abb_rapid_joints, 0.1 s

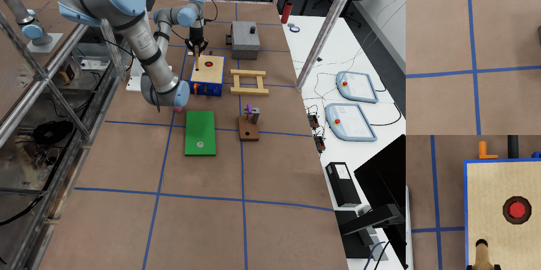R joints 22 -40 110 -119 106 -13, 321 -13 217, 0 -1 -100, 100 -5 0, 27. L joints -90 -88 -96 -97 -137 -4, 514 795 249, 12 -2 -99, -9 -100 1, 88. Camera 421 -1147 986, -3 58 -82, 100 6 1
T_ROB_R: MoveAbsJ [22.5,-40.2,110.3,-119.3,106.4,-13.2], vmax, fine, tool0;
T_ROB_R: g_MoveTo 27.4;
T_ROB_L: MoveAbsJ [-90.2,-88.5,-95.9,-97.0,-137.4,-3.7], vmax, fine, tool0;
T_ROB_L: g_MoveTo 87.6;

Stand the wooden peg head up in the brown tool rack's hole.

T_ROB_R: MoveAbsJ [22.7,-39.9,110.6,-119.6,106.5,-13.3], vmax, fine, tool0;
T_ROB_R: g_MoveTo 0.0;
